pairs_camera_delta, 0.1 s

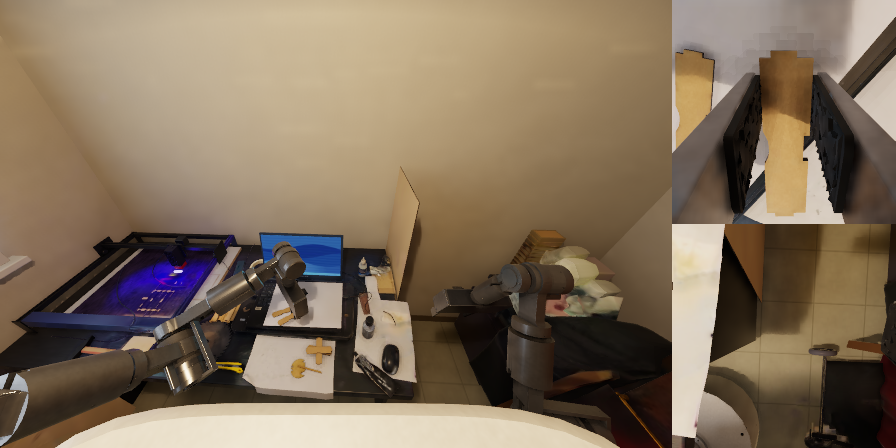R 369 287 709, 0 56 83, 100 0 -1, 94. L -153 332 816, 1 81 59, 56 49 -67, 20. Base. Camera 828, 0 -81 -58

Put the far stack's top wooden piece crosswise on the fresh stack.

L: position x=+22 y=+16 z=-22 rotation rx=-0.4 ry=-12.4 rz=-8.7 grip=-4 | base forward=+0 left=+0 turn_left=+0.0
